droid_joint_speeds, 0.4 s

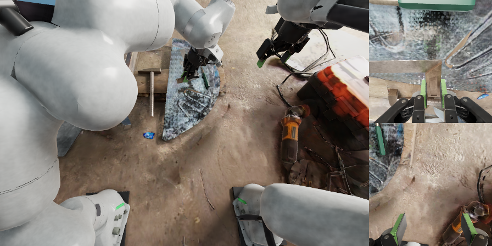R joints -13 -11 8 -132 1 121 -16, 480 -338 266, 0 1 -100, 19 -98 0, 88. L joints -28 41 -10 -84 21 106 31, 553 -32 99, -8 34 -94, -97 -24 0, 24. Camera 71 -1 710, 38 -3 -93, -3 -100 2

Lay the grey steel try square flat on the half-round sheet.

[0.00, 0.00, 0.00, 0.00, 0.00, 0.00, 0.00, 0.00, -0.01, -0.01, 0.02, -0.01, -0.01, 0.01, 0.01, 1.00]
